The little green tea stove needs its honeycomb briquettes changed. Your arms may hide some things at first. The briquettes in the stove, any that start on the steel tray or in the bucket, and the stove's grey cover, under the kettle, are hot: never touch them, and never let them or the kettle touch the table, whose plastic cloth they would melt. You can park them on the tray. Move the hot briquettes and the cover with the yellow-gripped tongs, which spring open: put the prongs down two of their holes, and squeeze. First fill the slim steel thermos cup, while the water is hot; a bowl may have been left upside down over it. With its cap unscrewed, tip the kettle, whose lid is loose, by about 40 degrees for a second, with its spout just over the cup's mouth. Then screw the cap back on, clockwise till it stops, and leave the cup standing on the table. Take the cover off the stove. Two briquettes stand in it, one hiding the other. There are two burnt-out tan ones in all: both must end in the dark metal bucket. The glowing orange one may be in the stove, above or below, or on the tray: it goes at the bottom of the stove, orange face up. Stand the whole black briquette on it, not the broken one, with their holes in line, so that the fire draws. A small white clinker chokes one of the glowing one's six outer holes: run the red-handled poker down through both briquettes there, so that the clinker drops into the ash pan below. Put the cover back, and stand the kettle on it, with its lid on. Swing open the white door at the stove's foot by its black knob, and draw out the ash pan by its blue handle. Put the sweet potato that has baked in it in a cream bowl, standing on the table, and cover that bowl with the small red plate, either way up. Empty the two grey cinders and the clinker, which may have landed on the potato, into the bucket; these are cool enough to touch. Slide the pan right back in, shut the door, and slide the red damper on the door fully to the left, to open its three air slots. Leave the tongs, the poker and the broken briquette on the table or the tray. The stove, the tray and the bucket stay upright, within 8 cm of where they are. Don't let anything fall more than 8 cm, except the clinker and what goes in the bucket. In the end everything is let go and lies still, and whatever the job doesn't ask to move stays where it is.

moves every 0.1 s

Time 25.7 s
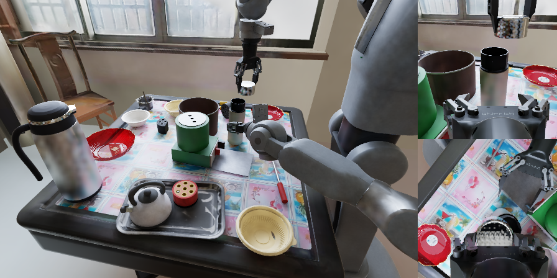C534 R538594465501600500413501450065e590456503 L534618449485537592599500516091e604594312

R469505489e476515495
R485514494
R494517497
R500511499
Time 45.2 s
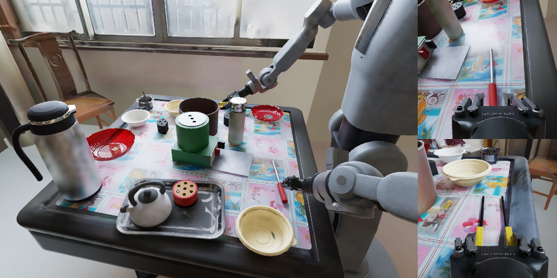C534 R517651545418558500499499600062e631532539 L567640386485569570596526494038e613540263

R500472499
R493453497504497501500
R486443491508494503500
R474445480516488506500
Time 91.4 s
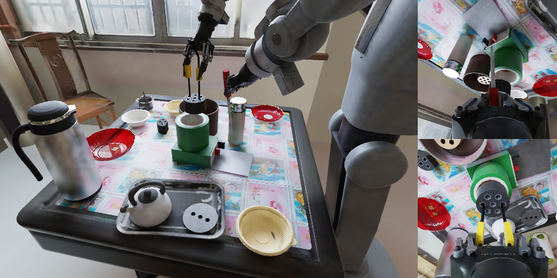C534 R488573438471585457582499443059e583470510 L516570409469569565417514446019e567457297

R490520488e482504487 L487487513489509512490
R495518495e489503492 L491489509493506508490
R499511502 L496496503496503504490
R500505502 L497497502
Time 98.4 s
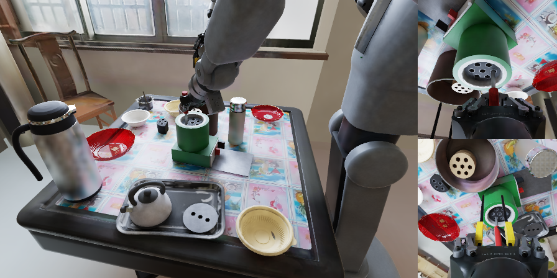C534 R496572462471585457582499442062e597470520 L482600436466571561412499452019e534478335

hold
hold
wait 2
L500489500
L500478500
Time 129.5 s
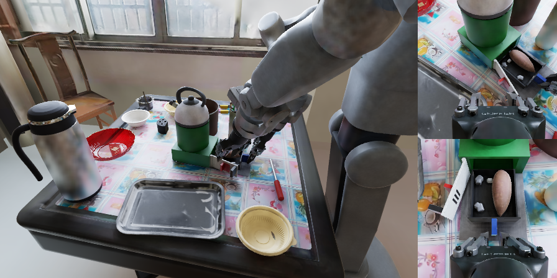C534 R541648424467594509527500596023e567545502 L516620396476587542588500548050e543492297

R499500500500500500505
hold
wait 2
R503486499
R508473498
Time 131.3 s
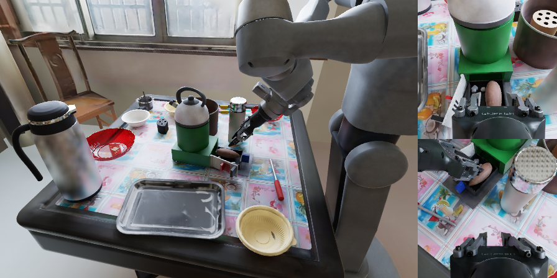C534 R560622459469594486460500592025e623510541 L522630433441578519531500595050e526521351

Re495492499 L498504507500495502500
L501502505
hold
hold
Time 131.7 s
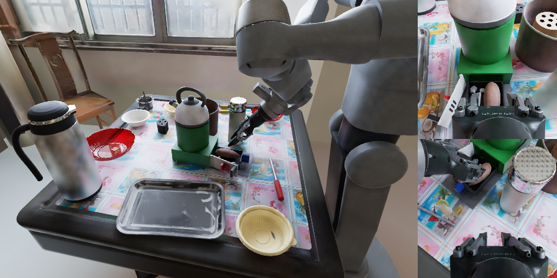C534 R560622459469594487460500592025e622508540 L522631434439578517528500596050e526523355

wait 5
L495510501
L489520502500499499500
L489526500
Re493490498 L492526499e503510508
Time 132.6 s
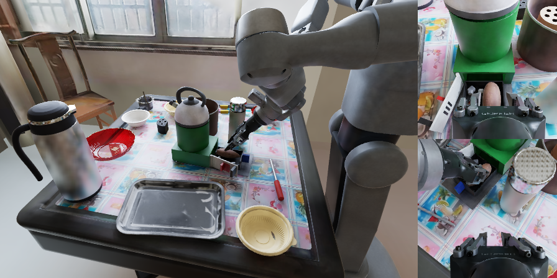C534 R560622459469594486460500592025e622508540 L519638435440578517527500596050e527527355

Re491488498 L496522498e502507508
L497517497
L497513495
L499511493
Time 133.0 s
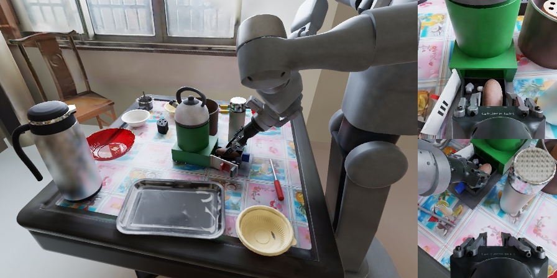C534 R560622459469594487460500592025e619505540 L518643436439577518527499596050e527529357

Re495492498 L500510491499500500460
Re495492498 L501509490498499499460
L501509488497499499460
L503509488497499499464
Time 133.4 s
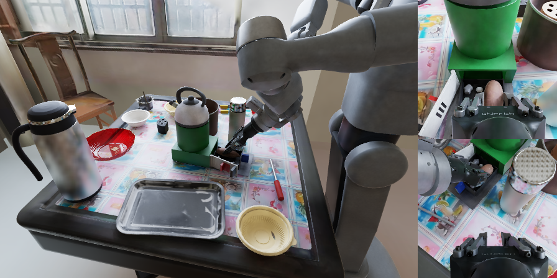C534 R560622459469594487460500592025e618503539 L517643436439577519528498596038e527530356

L503508489497499499464
L503508489497499499464
L504495489498499498490
L506482488
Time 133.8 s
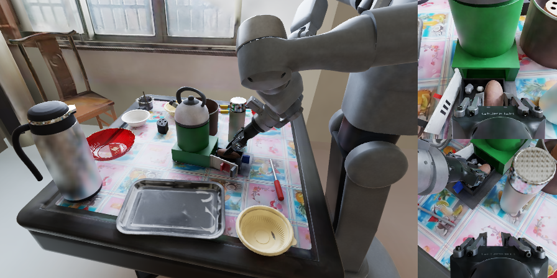C534 R560622459469594487460500592025e618503539 L518642433440578517527500596038e527528355

L506467491
Re493490497 L505458496
Re491488497 L504467480
L504478467
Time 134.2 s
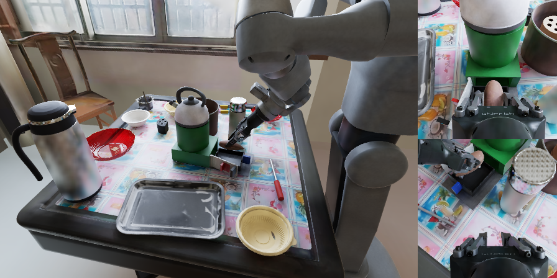C534 R560622459469594486460500592025e616501538 L519629427440578517527499596038e526518348

L504488447499499500490e499478461
L504490437e502477451
Re494492497 L506492432
Re493490497 L509493432500499499490
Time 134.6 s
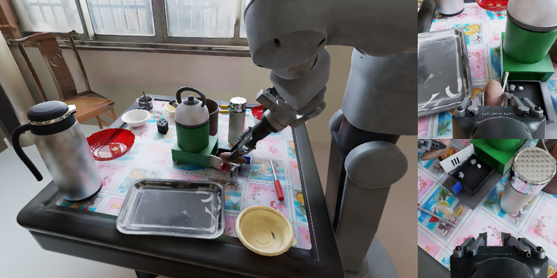C534 R560622459469594486460500592025e615500538 L519625406439577516525500597038e527511331

L514496433
L516498434500498499490e524495432
L522501434e531502429
L526504435500497498490
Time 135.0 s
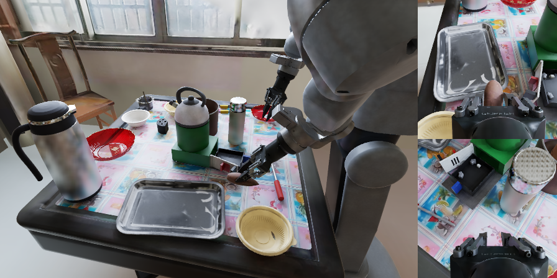C534 R560622459469594487460500592025e612499537 L525624375438577514523500597038e539508301

R495504489500504500500e472499492 L530506437500497498490
R489508478500508500500e450505486 L528505439e557501433
R482514461500514500500 L526510448500498499490e559507438
R476519448500520500500 L522514456500496499490
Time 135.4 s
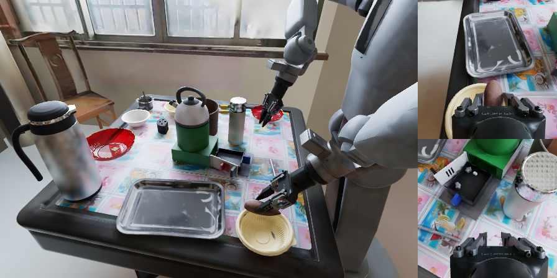C534 R554626449466594493478499598025e592504529 L535628353438578513520500598038e557508279

R474521440500522499500 L513521474
R474521440499524500500e433562445 L507529483e505518496
R476517450499524501500e454556451 L502533493e493524505
R484515458499522499500 L500534496
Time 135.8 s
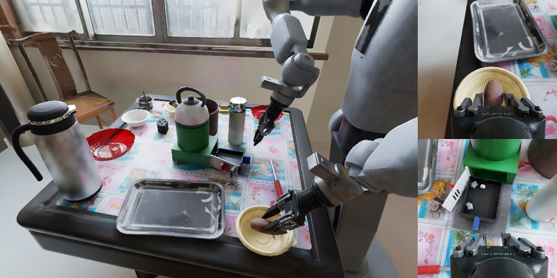C534 R546632431466594504509499600025e568522511 L539637347439578512519500598038e560514276

R487509473499516500500 L498528500
R491506482499511500500 L499522499
R496504493500506500500e491502487 L499511499
R498501496e494497492 L500504499
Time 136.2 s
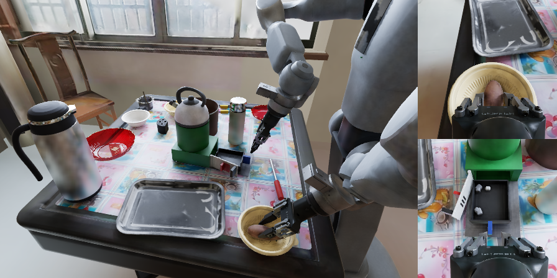C534 R543635423467594509526500597025e561529500 L538645348438577512519500598038e555520281

L502503498
L502503498
L502503498
L502503498
L502503498
L502503498
R498509497 L502503498499500499520
R496517494500501499500 L502503498499500499520
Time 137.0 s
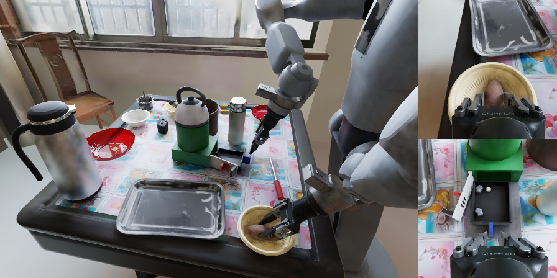C534 R542637422467594509526500597025e560529499 L538645348438578512519500598044e554520281

R494524496 L502503498499500499518
R493526500 L501500499500500500506
R494522502
R496517502
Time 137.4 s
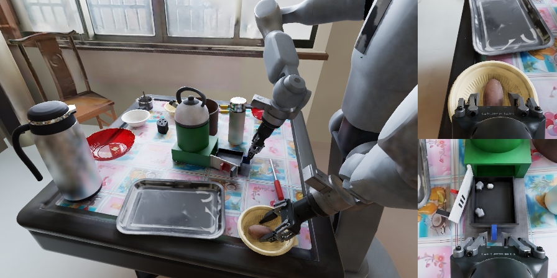C534 R539645422468594509527500596025e560534497 L538646347438578512519500598056e555520281

R498509501500500500475 L504487499
R500504501500500500475 L507473498
R501501499500500500484 L510461500
R501501499500500500492 L512455501
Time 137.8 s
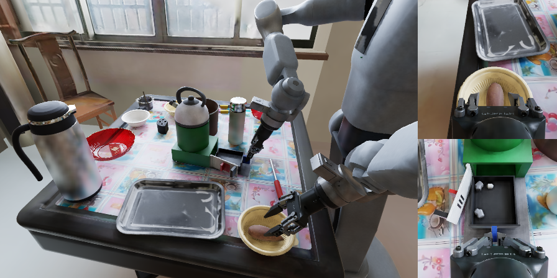C534 R539646422468594509527500596009e560534497 L540635346438578511519501598056e564514274

R501501499500500500492 L510464503e555484467
R500501500500500500492 L507475504e552494473
R505494504500498500492 L503488502
R510488509500497500492 L501495503
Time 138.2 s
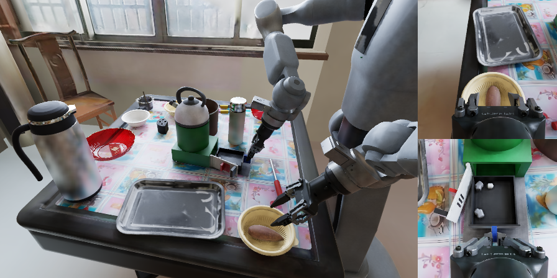C534 R540645423467594509526500597009e561533498 L543626346438578511518501598056e579511265

R509469511500495500492 L500499502
R507454510500493500492
R504439508499491501492
R505433509499490501492
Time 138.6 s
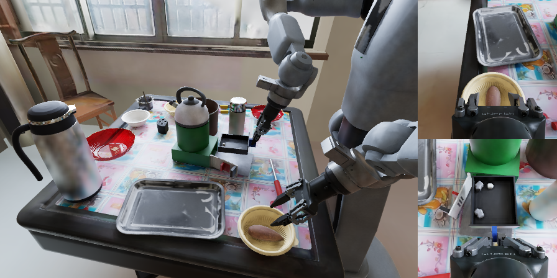C534 R543627428468594506515499599009e565520507 L543626346438578511518501598056e579511265

R504431513499489501492
R503432517499488501492
R500437528500487502492
R497441536499486502492
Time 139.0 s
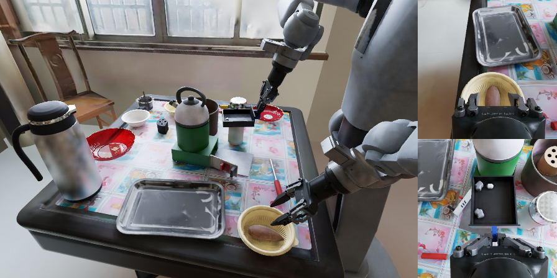C534 R545602437468595499496499600009e582503522 L543626346438578511519500598056e579511265

R494453548499486502492
R488461556500486502492
R481476562503485501492e579510530
R471485563504485502492e553444499
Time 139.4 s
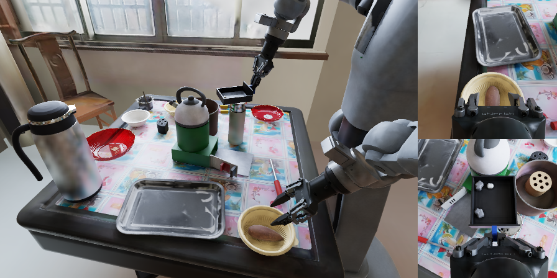C534 R540589456467594493472498596009e611496536 L543626346438578511519500598056e579511265

R464498561505485501492
R458504571510482500492e498398460
R451509585514482500492e487429464
R449512585515482500492e479463474
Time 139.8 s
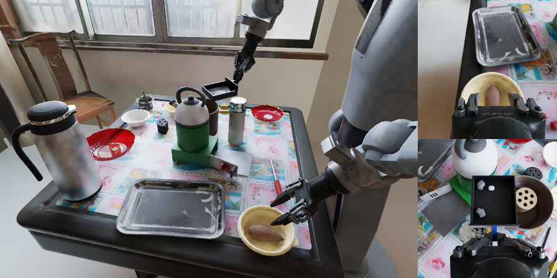C534 R525592477468595494448488585009e611473527 L543626346438578511519500598056e579511265

R452513574513484500492
R455515559510485500492
R458514551511484501492
R459512548512483502492e465493478
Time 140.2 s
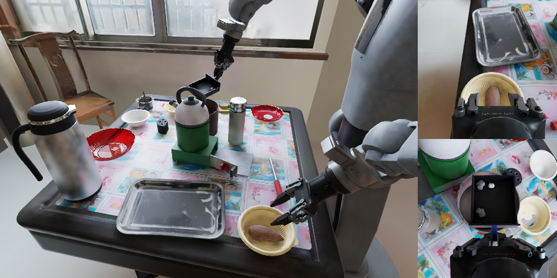C534 R507597499467594500429475566009e600470521 L543626346438578511519500598056e579511265

R466505533516479507492e474488478
R471499524520476511492
R482493504521474513492
R486489495522473515492
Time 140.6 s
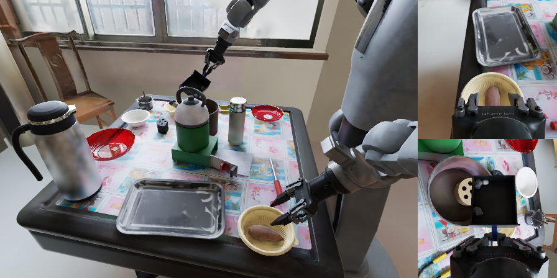C534 R494595507448585513420447527009e594466515 L543626346438578511519500598056e579511265

R492490488521473517492
R496492488521474519492
R502495488519476521492
R506498488517477523492
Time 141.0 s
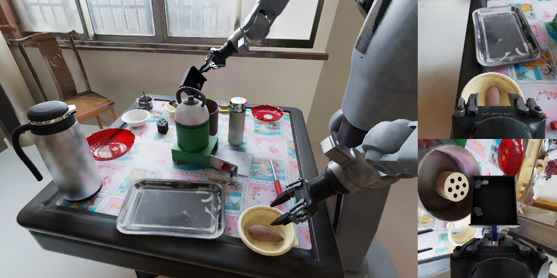C534 R490589503423563511436424484009e593465514 L543626346438578511519500598056e579511265

R514504490514479526492e497539525
R517507492512480528492e497554531
R519512496510482529492
R517512501509482531492
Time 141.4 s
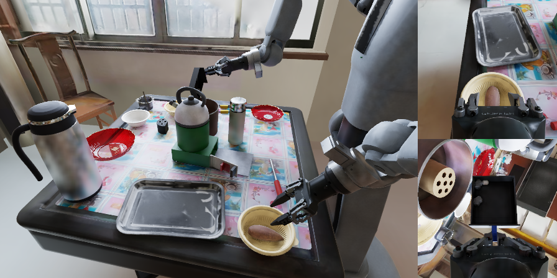C534 R495587497402517488490412453009e592488525 L543626346438578511519500598056e579511265

R517515505506483532492
R516517509504484533492
R515517510503485531492e520595512
R513517510502486528492e546601510
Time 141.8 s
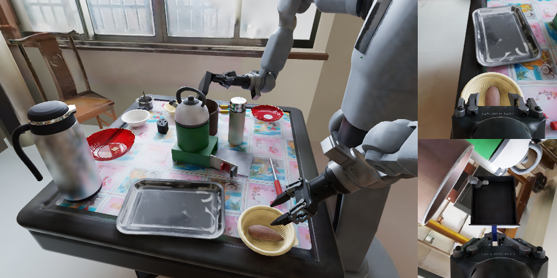C534 R501591495411474463541421455009e596523532 L543626346438578511519500598056e579511265

R508511516501492521492
R506507516501496516492e547569497
R504505516501500509492e530540496
R502503514500502503492
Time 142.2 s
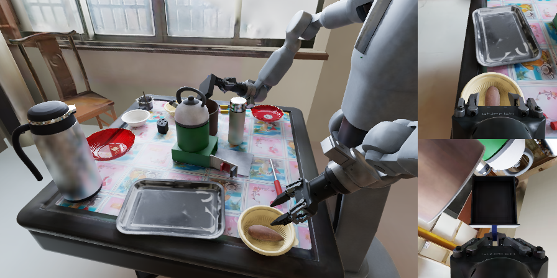C534 R503593498419460457558430458009e610545532 L543626346438578511519500598056e579511265

R500500506
hold
hold
hold
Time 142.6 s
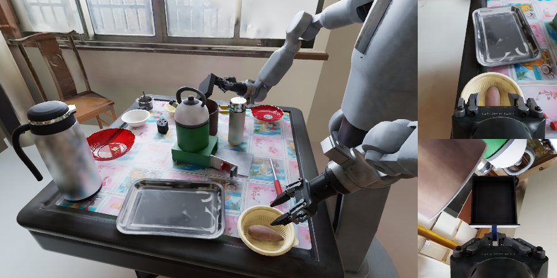C534 R503593499419459457558430458009e611544533 L543626346438578511519500598056e579511265

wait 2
R497498499500505492492 Le507500497
R493495499500510483492 Le507500497
R491486496498516473492
R488483493496520466492e554445519
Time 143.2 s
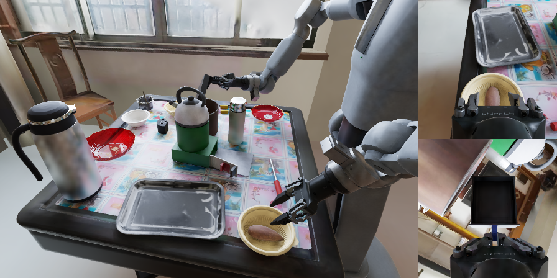C534 R499595501405487473526418449009e620531538 L542626346438578511519500598056e581511265

R489479491492521463492e554455512
R488479492491523461492e540466506
R488481494488524459492e519475503
R488484495484525456492e494482501
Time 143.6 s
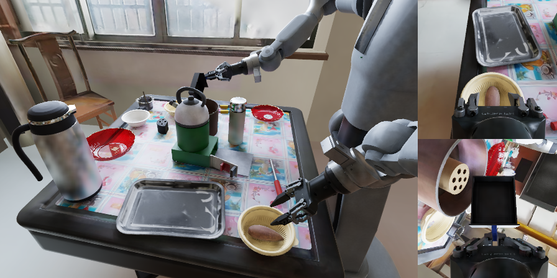C534 R494594503405532501471414459009e630520541 L543626346438578511519500598056e581511265

R491488498480526456492
R493492499477526457492e456489497
R495495500473525461492e451493494
R494499506472525466492e452496492
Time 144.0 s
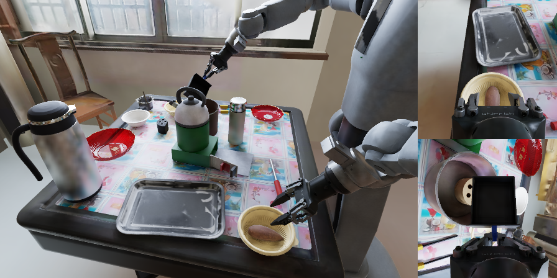C534 R495597504441580509420441503009e618516540 L543626346438578511519500598056e581511265

R497500509475524476492
R505506507477524481492
R517503491480525486492
R524499479484526490492
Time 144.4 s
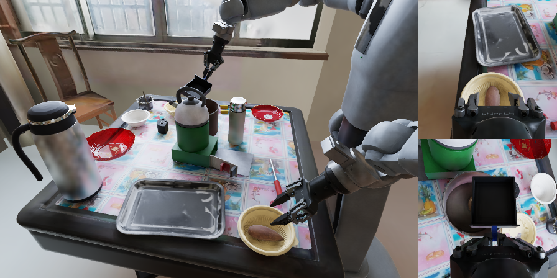C534 R497598502463593495415468542009e608513537 L543626346438578511519500598056e581511265

R538491469490528493492e488384474
R549486463492533495492e496387467
R561484458492538496492e504399464
R570484455492542496492e513423472
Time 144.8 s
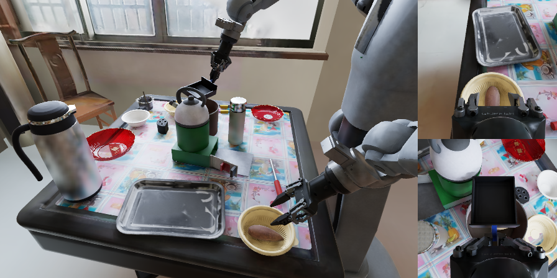C534 R506594484464593490431480570009e604483530 L543626346438578511519500598056e581511265

R577484450492545495492e516442478
R582485445492545494492e513452479
R585487439492544494492e505457476
R586489436492543493492e496464475
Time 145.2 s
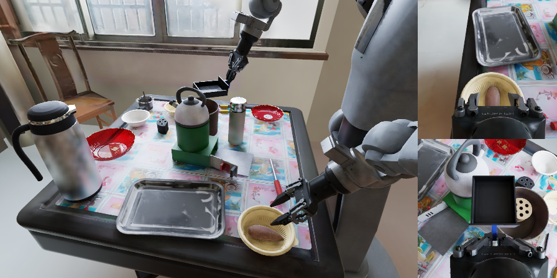C534 R522588466462592494467492594009e604471524 L543626346438578511519500598056e581511265

R581498433494539493492e474475472
R571506430495534494492e452498475
R552523431498523495492e426540482
R529534435498510497492
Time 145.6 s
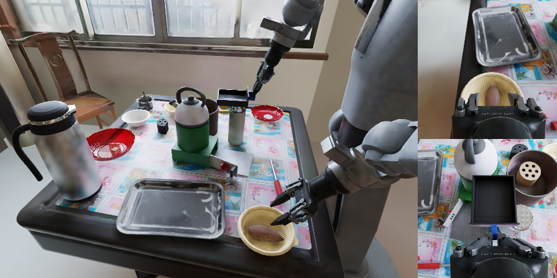C534 R542592442465593505508498600009e586475515 L543626346438578511519500598056e581511265

R511547444497508498492
R504555456499507499492e434569463
R501564471500506499492e452583475
R503570477499507497492
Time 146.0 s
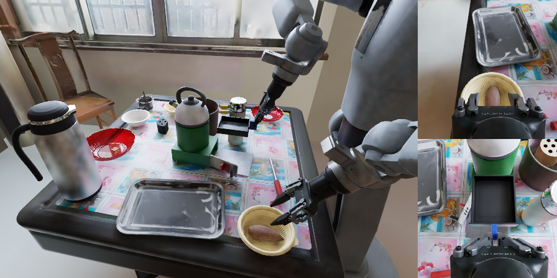C534 R543611428464593506518500598009e563498503 L543626346438578511519500598056e581511265

R500569487500507497492
R496566491500506499492e491569487
R495556496501504499492e501564496
R500548498500504498492
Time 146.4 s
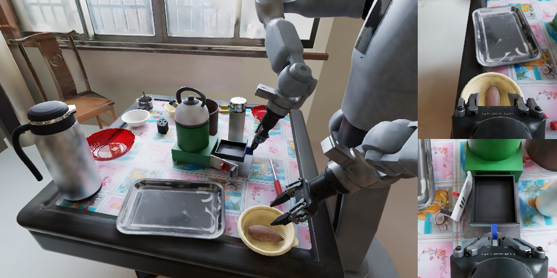C534 R541638423467594509526500597009e558524497 L543626346438578511519500598056e581511265

R495532499
R496524501
R497512501e504513502
R500504501e504508504
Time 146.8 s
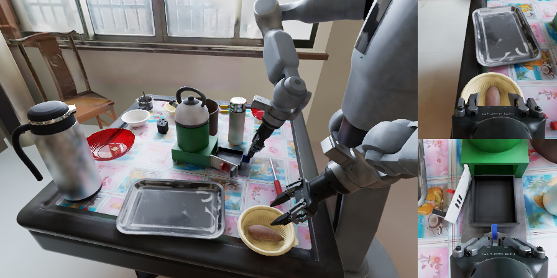C534 R540646424467594510527500596009e559531496 L543626346438578511519500598056e581511265

hold
hold
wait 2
R498500501 Le509501497
R496500501 Le509501497
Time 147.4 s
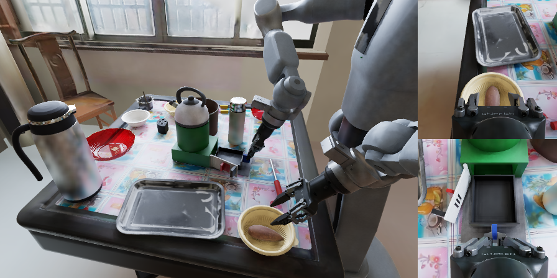C534 R540646424467594510527500596009e559531496 L543626346438578511519500598056e582512264

R494499502500500501492
R493499502
R493499503
R493500503
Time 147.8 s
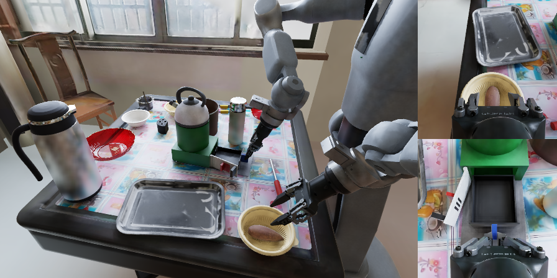C534 R538646424467594510527500596009e559531497 L543626346438578511519500598056e583512264

R492500503
R492499502e502503503
R492499503e502503503
R495500502
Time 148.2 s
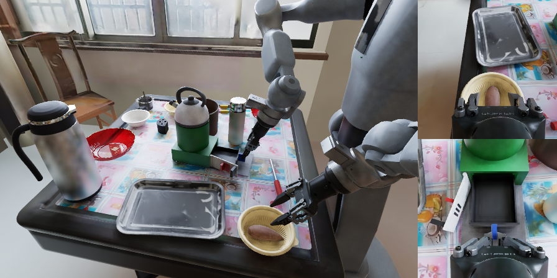C534 R535645425466594510527500596009e560531498 L543626346438578511519500598056e583512264

R498501501
R499500500
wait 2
R488500503 Le511502496
R477501506 Le511502496
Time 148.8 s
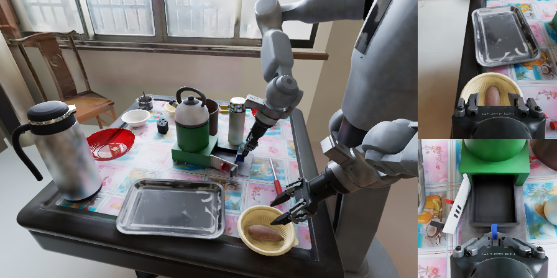C534 R533646426467594509526500597009e560531498 L543626346438578512519500598056e584513263

R465500511
R462501512
R460501513e505505506
R461501513e505507505
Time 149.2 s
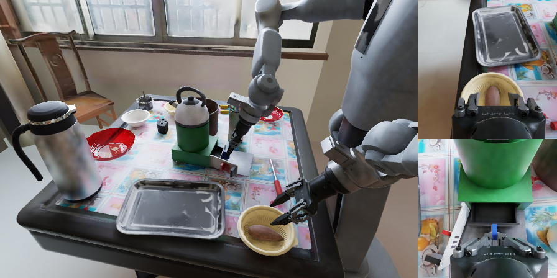C534 R519646430467594510526499597009e561530500 L543626346438578511519500598056e585513263

R470501510
R477501508
R488501504500501501514
R495501503501501501512
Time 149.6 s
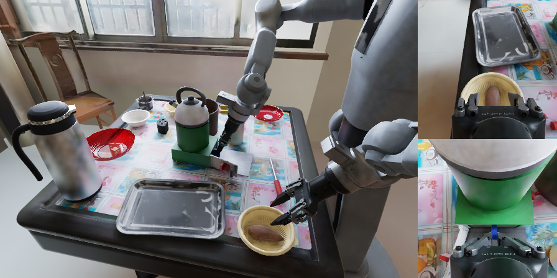C534 R511646432466593510527500596013e562531501 L543626346438578511519500598056e585513263

R500501500501500500510
hold
hold
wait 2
R509501498502500506500
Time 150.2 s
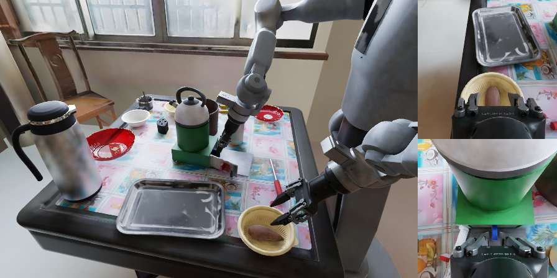C534 R510645432463592511528499596019e561531500 L543626346438578511519500598056e585513263

R517500495504500513500
R526503491503498511500e501515495
R523503491502498509500e501515494
R512501496501499505481
